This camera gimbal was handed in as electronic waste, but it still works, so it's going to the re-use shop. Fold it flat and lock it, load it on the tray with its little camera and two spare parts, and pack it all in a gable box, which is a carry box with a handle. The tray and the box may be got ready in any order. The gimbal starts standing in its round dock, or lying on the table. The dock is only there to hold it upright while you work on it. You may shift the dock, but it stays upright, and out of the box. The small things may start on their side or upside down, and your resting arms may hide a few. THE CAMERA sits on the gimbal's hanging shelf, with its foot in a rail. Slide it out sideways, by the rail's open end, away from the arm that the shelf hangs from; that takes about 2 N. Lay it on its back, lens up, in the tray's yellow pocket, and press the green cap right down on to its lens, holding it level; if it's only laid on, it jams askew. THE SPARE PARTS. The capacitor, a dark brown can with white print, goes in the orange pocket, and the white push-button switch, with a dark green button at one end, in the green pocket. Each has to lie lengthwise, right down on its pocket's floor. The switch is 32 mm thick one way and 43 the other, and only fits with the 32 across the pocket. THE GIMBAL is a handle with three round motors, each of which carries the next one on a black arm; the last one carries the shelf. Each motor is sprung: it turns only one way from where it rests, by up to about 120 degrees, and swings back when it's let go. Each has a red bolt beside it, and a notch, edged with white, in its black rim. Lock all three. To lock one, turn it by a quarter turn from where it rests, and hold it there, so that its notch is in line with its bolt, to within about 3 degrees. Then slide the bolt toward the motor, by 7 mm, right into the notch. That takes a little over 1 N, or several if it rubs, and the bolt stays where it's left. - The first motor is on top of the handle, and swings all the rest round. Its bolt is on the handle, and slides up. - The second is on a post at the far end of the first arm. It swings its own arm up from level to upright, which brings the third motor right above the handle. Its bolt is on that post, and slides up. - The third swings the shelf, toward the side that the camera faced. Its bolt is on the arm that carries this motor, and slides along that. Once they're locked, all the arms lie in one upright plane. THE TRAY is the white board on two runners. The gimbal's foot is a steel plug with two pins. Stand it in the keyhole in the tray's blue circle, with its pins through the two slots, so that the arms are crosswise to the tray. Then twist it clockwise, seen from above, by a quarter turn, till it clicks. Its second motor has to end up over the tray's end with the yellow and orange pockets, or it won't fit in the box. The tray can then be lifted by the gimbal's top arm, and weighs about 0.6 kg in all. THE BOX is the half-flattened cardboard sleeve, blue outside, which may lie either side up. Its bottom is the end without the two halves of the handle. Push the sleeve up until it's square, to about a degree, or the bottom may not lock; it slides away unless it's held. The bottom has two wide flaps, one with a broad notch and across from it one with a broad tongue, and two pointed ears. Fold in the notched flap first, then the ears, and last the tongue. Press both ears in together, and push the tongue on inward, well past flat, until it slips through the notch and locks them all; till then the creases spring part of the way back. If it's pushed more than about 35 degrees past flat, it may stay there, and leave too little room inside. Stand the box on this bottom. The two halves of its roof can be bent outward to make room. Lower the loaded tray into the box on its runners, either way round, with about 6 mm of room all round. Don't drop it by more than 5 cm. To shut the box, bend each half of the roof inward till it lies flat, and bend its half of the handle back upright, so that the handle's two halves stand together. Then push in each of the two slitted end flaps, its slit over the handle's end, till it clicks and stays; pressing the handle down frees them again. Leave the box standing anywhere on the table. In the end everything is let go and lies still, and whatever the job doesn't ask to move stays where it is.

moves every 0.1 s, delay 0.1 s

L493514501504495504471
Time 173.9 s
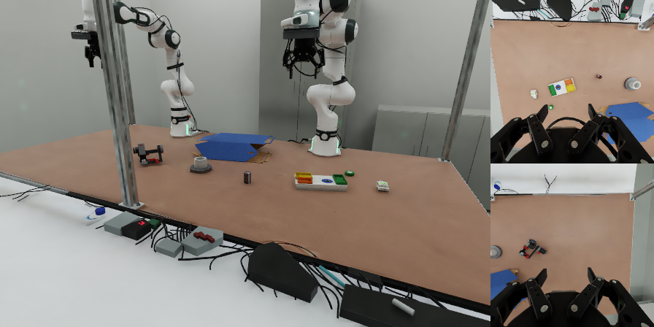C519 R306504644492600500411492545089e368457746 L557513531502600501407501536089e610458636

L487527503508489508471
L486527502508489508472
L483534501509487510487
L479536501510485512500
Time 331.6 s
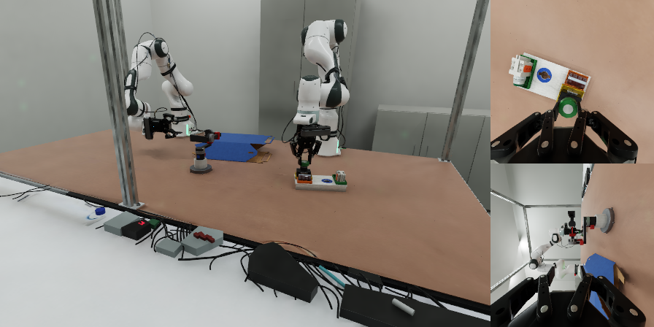C519 R415577633594499465501600499060e356475718 L567600546501600500403501474043e597461635

L501503499
L501502498
L500501498
L500500498
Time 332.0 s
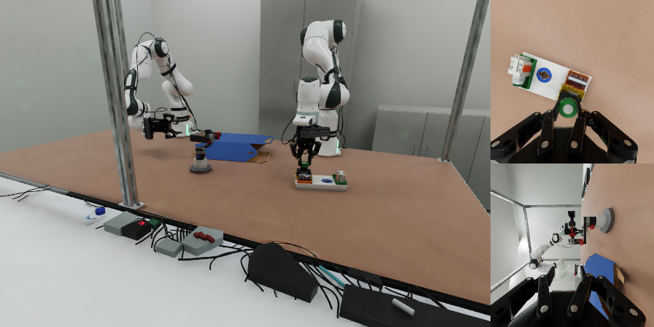C519 R415577633594499465501600499060e356475718 L567601546502600500404502474043e595461635

L500499498
L500499498
L500499498
L500499498
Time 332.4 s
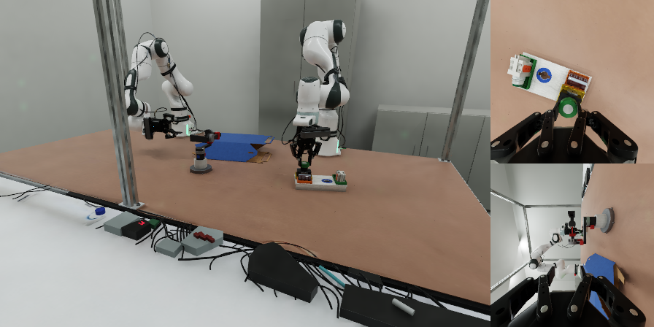C519 R415577633594499465501600499060e356475718 L567601546502600500403502474043e595461635

L499499498
L499498498
L499498499
L499498499
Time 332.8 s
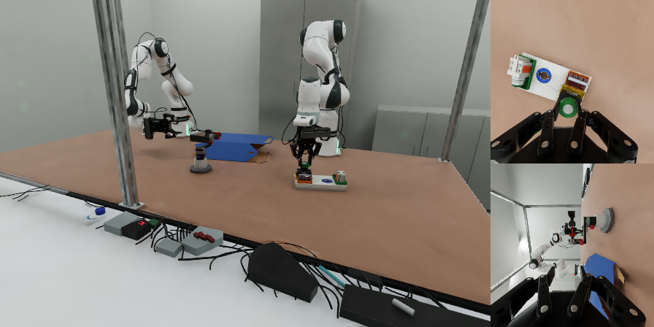C519 R415577633594499465501600499060e356475718 L567601546501600500403501474043e595461634

L499498499
L499498499
L499498499
L499501499
L499504500
L499506500
L500509501
L500508501
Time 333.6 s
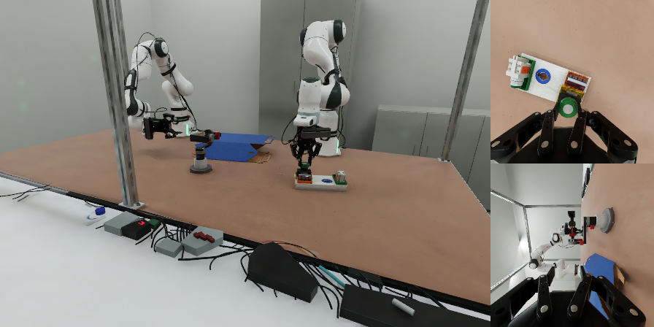C519 R415577633594499465501600499060e356475718 L567602545500600500403500474043e595462634

L500507501
L500507501
L501507501
L501507501
L501507501
L501507501
L501507501
R504497501499493504500 L500505501
R508493501499486508500 L500504501
R512490502498480512500 L500502500500500500490
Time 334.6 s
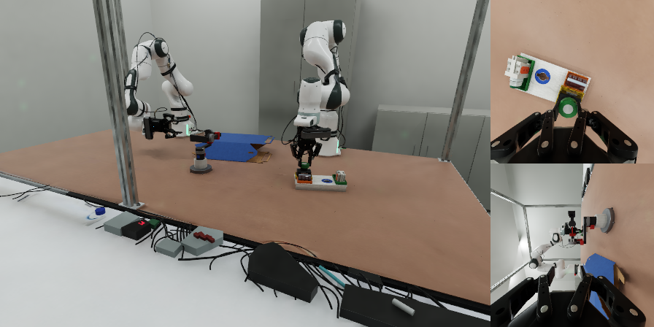C519 R415577633594499467500600499060e356475718 L567602545499600500403499474043e595462634

R513488499498476514500 L500500500
R514489497498475516500 L500500500500500500522
R513492496498474517500 L500500500500500500522
R511495496498474517508 L500500500500500500522
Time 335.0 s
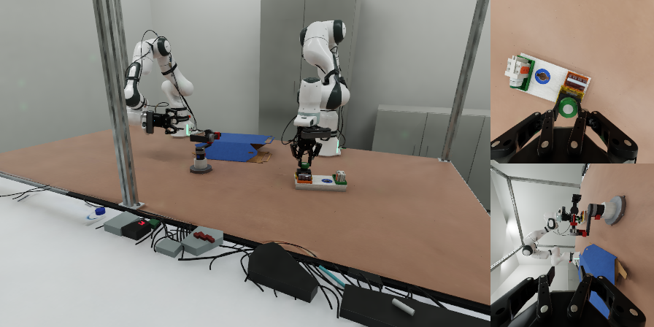C519 R420572634599510487489599494060e359473719 L567602545499600500403499474046e595462634

R510497496498475516508 L500500500500500500516
R507498496498477514507 L498485501501500501507
R505499497498480512500 L497470502501501501500
R503500498499481510500 L496456503502501502500
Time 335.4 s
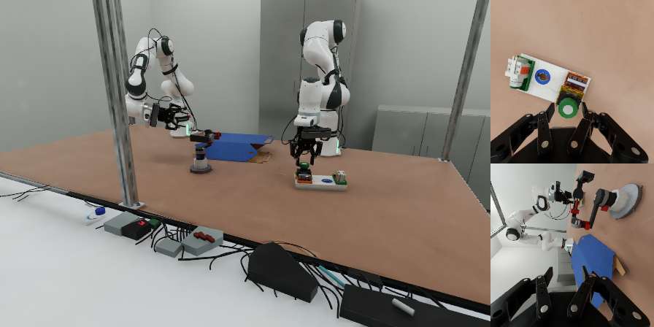C519 R424568634596525509476596486068e364473718 L567601545499600500403499474066e596461634

R499503498500486507500 L497459506503501502500
R500503497500484508500 L488458513509503506500
R501503497500481511500 L480461519514507510500
R503501496499477513500 L470464521517510513500
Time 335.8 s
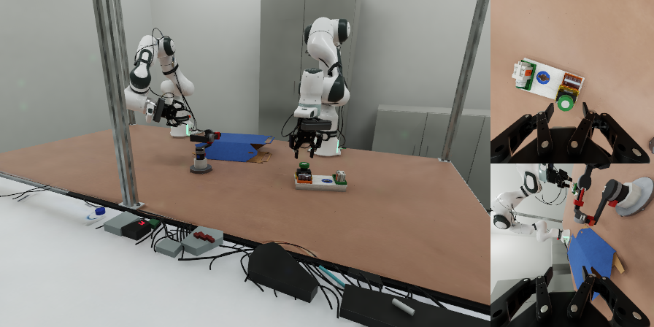C519 R426565636591534522470593480068e366473717 L565592544496600503403496477068e601460636

R506500493499475514500 L463466520519512515500
R507501491497475514500 L461468518517512517500
R506503489495475514500 L461472516515512518500
R505505489494476514500 L461476514513511518500
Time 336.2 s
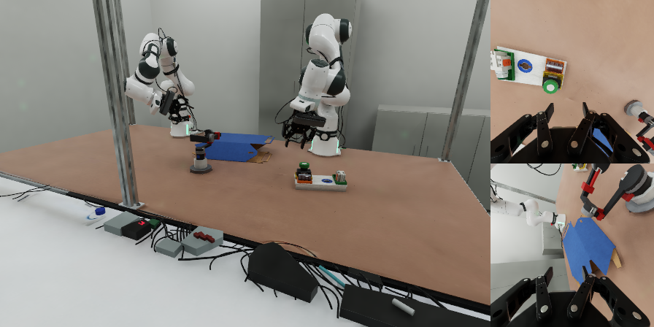C519 R430561637578548540463587468068e370474715 L553582550479596521403481487068e602459635

R504504489494476513500 L462479514512510519500
R505504489494477513500 L461481514512510519500
R505504488494477514500 L460482514512510520500
R505504487493477514500 L459484513510509521500
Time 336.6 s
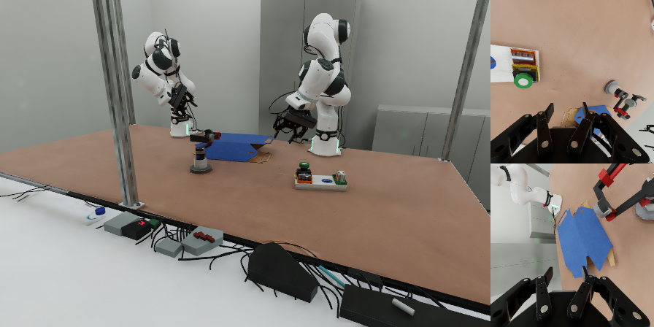C519 R433558638560561551461578451068e376476712 L540575554461586533408461493068e599461633

R505504486493477514500 L458485513508508522500
R506505486493477514500 L457489514507506523500
R506507486493477514500 L457490515506505524500
R506509485493477514500 L457493516505505524500
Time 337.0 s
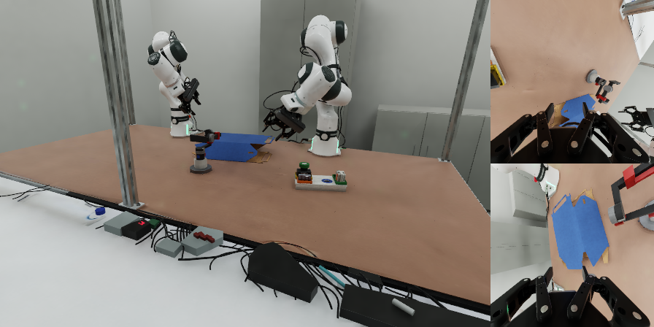C519 R437555638538573556464568436068e383478710 L526571557443571541421439496068e595463629

R507510485493477514500 L457495516505505524500
R507511484492477513500 L457497516505504524500e488513482
R507512483491477512500 L457499516504504525500e487515481
R507513483490476511500 L457500516502501525500
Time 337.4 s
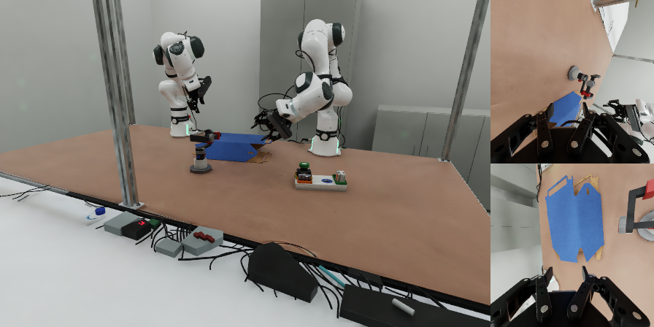C519 R442554638514583555472556422068e391481708 L512570561428553545440420497068e591467625

R507513484490476510500 L457500515501499525500
R508513485490476510500 L457501517500498525500
R508514485490477510500 L458501520499497525500
R508515485489477509500 L459503521499497525500
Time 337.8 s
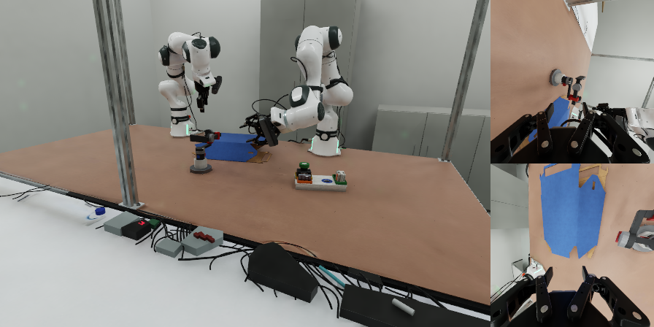C519 R446554637493589546487544411068e398482709 L497571564415533542463407498068e587471621

R509516484488476509500 L460504521499496526500
R508516484487476509500 L462508520500497525500
R507516487487476510500 L464512520500497524500
R505515490487476510500 L466516519500499517500
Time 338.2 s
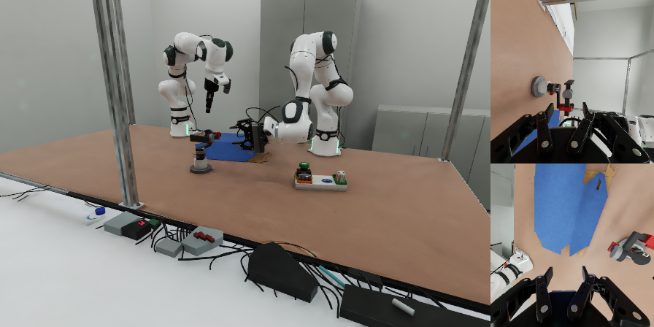C519 R452556635477592531505533406068e404482712 L484573568407511536488401500068e581477617

R504513491487476511500 L466517517501500510500
R503513492487475511500 L475509511501502505500
R503513492487475511500 L485499507501502503500
R504514491488475510500 L493494504e501501498
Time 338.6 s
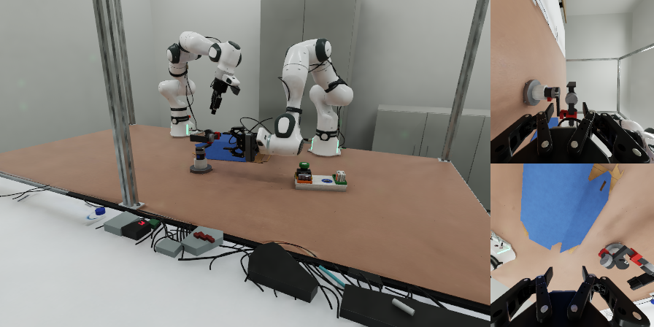C519 R457558634464593511524521405068e408478717 L475580572406501533499400501068e575484613

R504514491488474509500 L498492504
R503515489488474509500 L499493505
R502516488487474508500 L500494505
R500517488487474508500 L499494506
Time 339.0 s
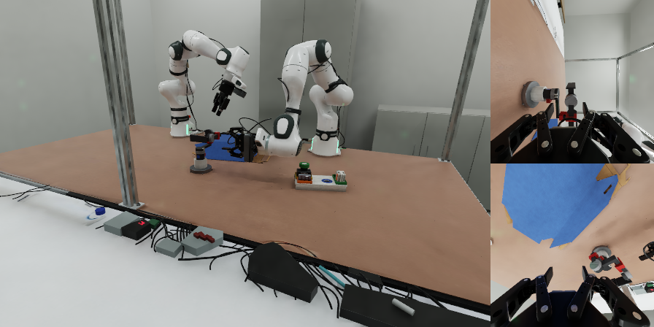C519 R461561632457590490545512412068e409474722 L474580572406500533500400501068e575485612

R500517488487473508500 L499495506
R499517488488473508500 L499495506
R499517487488473508500 L500495505
R497516487488473508500 L500495505
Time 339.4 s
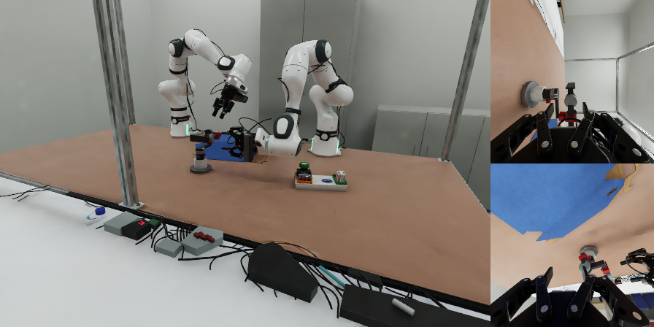C519 R463565630457584467565504424068e407470727 L474580572406500533500400501068e575485612

R496516486488474508500 L500495505
R494516486488474508500 L501496505
R492515485488474507500 L501496505
R492516485488475506500 L502496504
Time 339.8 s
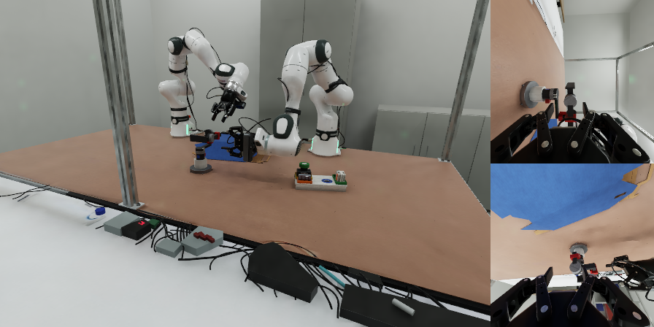C519 R464569626463576447583501444068e406467731 L474579572406500534501400501068e575485612

R492517485488477506500 L502496504
R492517486492484504500 L502496504
R494516488495490502500 L502497504
R496513488498495501500 L502498504
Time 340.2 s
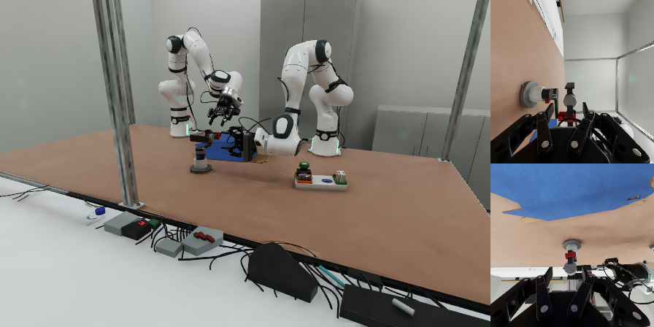C519 R462574623471568433592500460068e404466732 L474579572406499534501400501068e575485612

R499510487498497500500 L502498503
R500511486499497500500 L502499503
R501513485499497500500 L502500503
R501516485 L503500503
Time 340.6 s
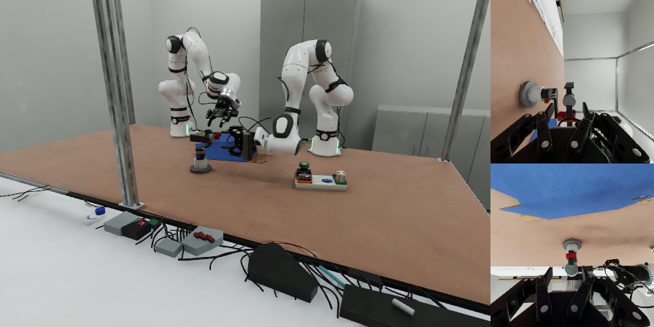C519 R460575622472567432593500462068e403466732 L473579572406499534501400501068e575485613

R502517485 L503500503
R503517486 L502500503
R504516487 L502500503
R505514488 L502500503
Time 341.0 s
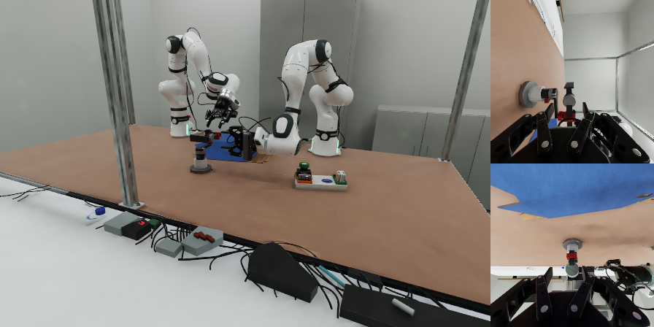C519 R459576621472567431593501463068e403466731 L473579572406500534501400501068e575485613

R506513488 L502500503
R505511489 L502500503
R506509489 L502499502
R506507489 L502499502
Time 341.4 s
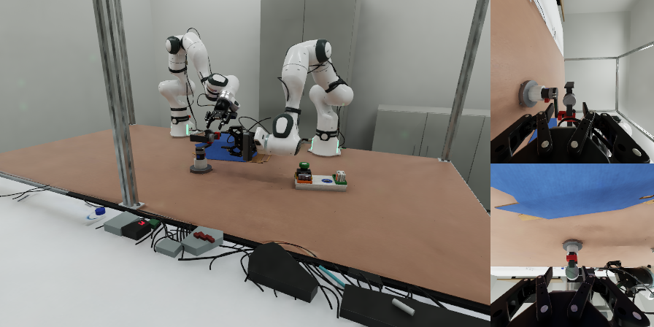C519 R458578621473567431593501464068e403466730 L474579573406500535501400501068e575485613

R506506489 L502499501
R506506489 L502499501
R506506489 L502499501
R505506490 L502499501
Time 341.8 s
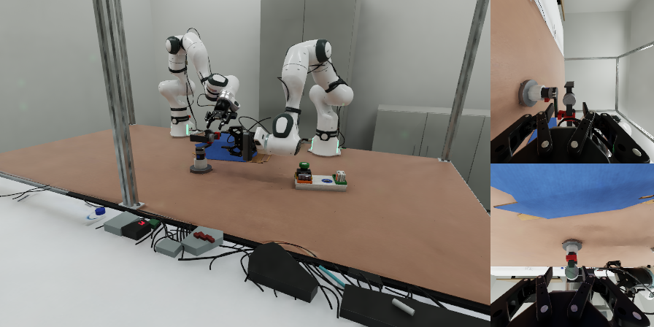C519 R459578620473567431593501464068e403467730 L474579573406500535500400500068e575484613

R504506493
R503504496
R502501499
R501498501
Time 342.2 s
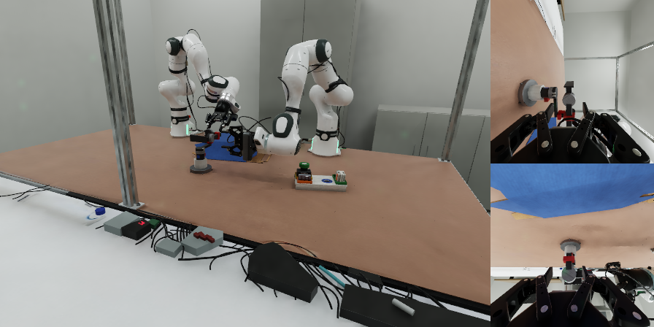C519 R460580618474567431593500465068e404468728 L474578573406500535500400500068e575484613

R501497502
R501497502
R500497502
R500497502
R500498503
R500498503
R498504497 L492501504
R495511491 L485501509
R493517486 L477502513
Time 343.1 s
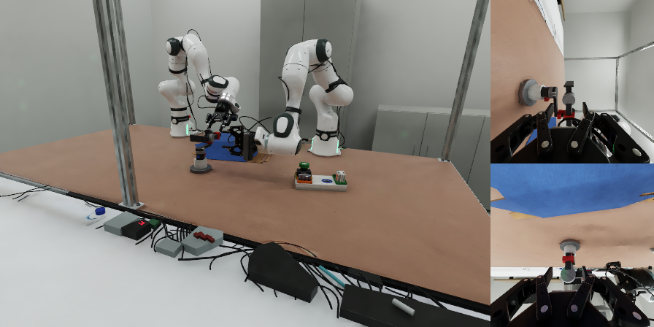C519 R460580617474567431594500465068e404469727 L474578574406500535500400500068e575484613

R492521482 L471502514
R494517486 L475502508
R496515487 L473503503499497499500
R497511488 L474503498499496499500
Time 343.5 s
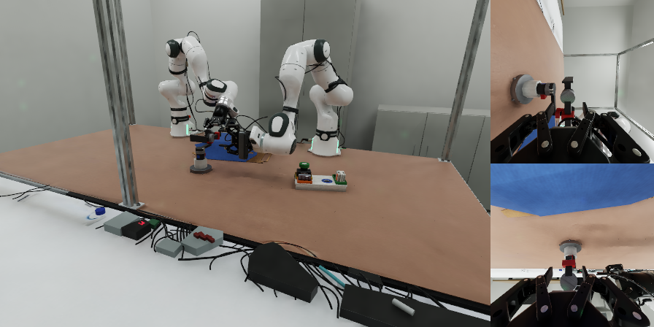C519 R457586613474567431594500465068e405472723 L470578579408499538501400499068e574484614

R497509489 L473503497500496499500
R498506492 L477503496500496499500
R498505493 L477503495500496500500
R498505494 L478504494500495500500
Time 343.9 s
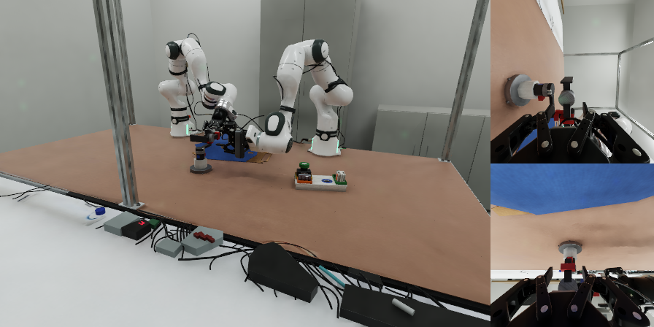C519 R456589610474567431594500465068e405474720 L466578581408500539500400500068e573484615

R498505494 L478505494500495500500
R498505493 L477506495500496499500
R498506493 L477506496500496499500
R498505494 L477506495500496499500
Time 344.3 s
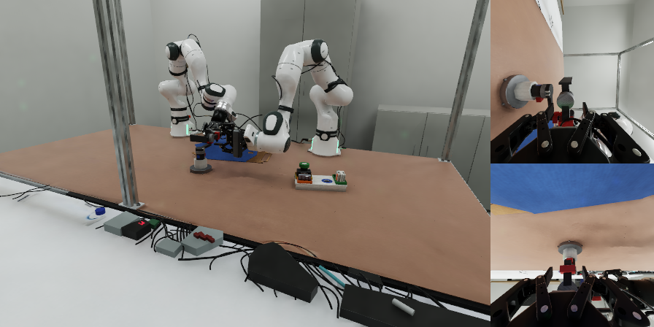C519 R456591608474567431594500465068e406476719 L464577582408500538500400500068e572484616

R499503496 L480506493501496500500
R500501498 L482507492501496500500
L484507491501496500500
L485508491501496500500
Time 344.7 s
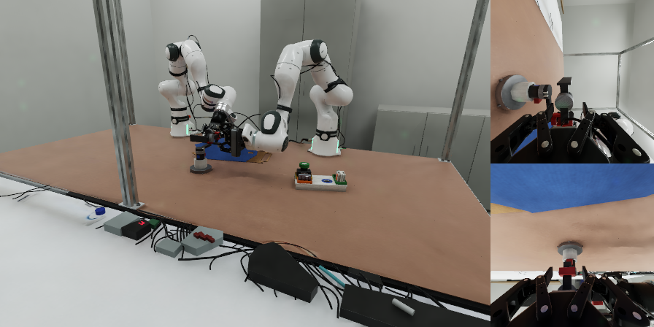C519 R455592606474567431593500465068e406477717 L462577583408500538500400500068e572484616

L485508491500496500500
L485508491500496500500
L485508491500496500500
L485508491500496500500
L485508491501496500500
L487508493500497499500
L490508496
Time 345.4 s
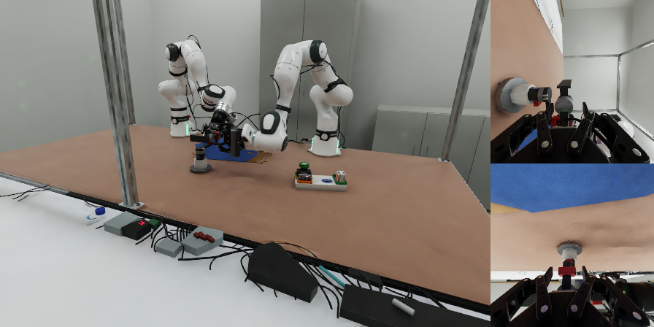C519 R456592606474567431594500465068e406477717 L461577582407500536500400500068e572484616

L493507496
L495505496
L496504496
L496504496
L496504496
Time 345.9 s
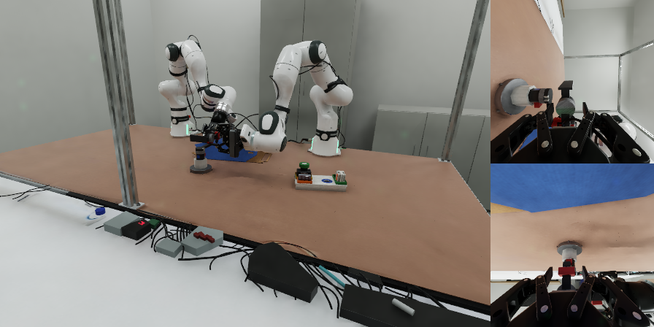C519 R456592606474567431594500465068e406477717 L460578581407500536500400501068e571485616

L496504496
L496504496
L496504497
L497504499
L497503500
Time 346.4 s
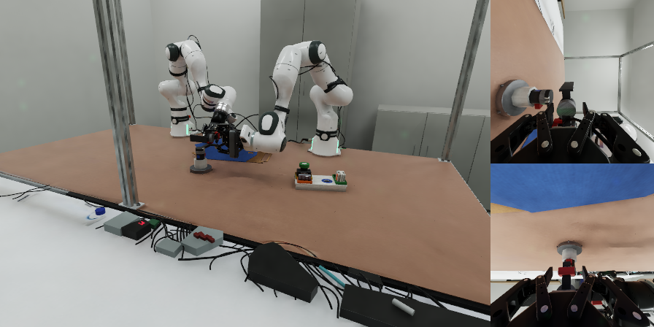C519 R456592606474567431594500465068e406477717 L459578580406501535500400500068e571485616

hold
hold
hold
hold
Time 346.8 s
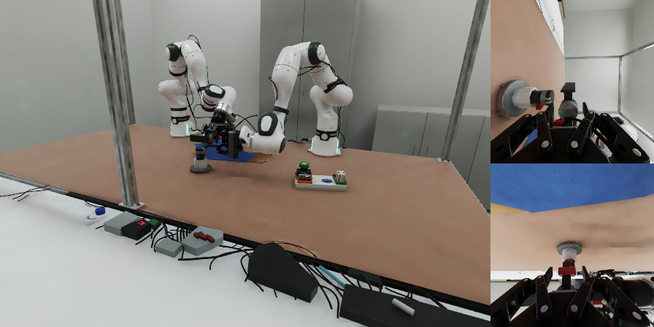C519 R456592606474567431594500465068e406477717 L458579581406501535500400500068e570486616

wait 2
R499500501500500500460 L501499500500500500460
R499500501500500500460 L501499500500500500460
R499500501500500500460 L501499500500500500460
R499500501500500500460 L501499500500500500460
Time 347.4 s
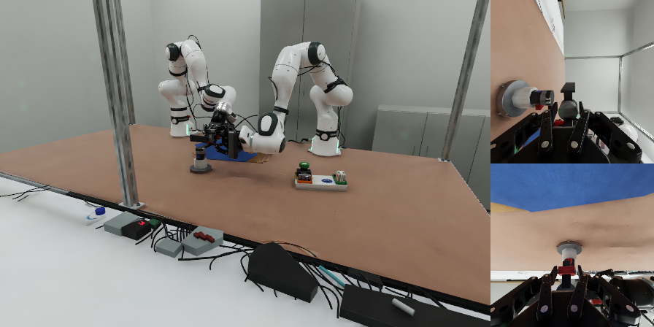C519 R456592606474567431594500465049e406477717 L458579580406501535499400500052e570486616

R499501501500500500464 L501500501500500500460
R499501501500500500464 L501500501500500500460
R499500501500500500464 L501500501500500500460
hold
